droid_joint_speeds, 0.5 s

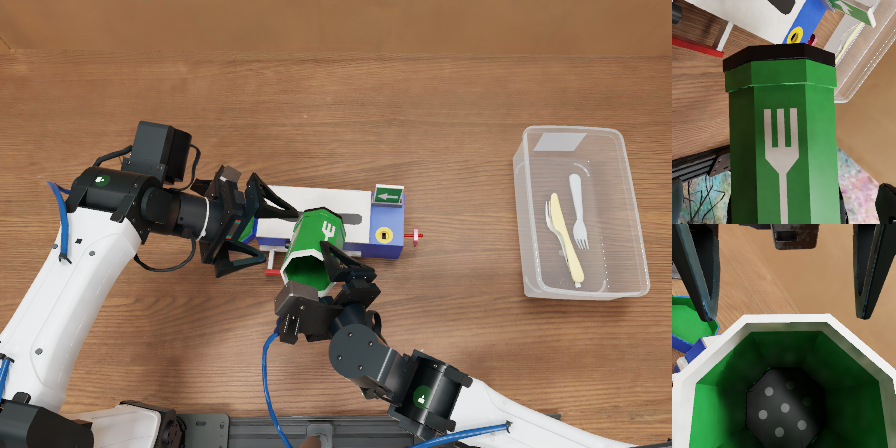R joints 64 58 29 11 34 -34, 231 4 217, 85 46 -27, 51 -53 68, 72. L joints -11 86 76 -64 52 -45, 274 60 228, -1 -80 -59, 46 -53 71, 93. Camera 53 -32 861, 35 1 -94, -1 -100 -1

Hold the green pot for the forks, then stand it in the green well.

[0.00, 0.00, -0.02, 0.03, 0.00, -0.01, 0.66, -0.04, 0.00, -0.06, 0.13, 0.01, -0.09, 0.00]
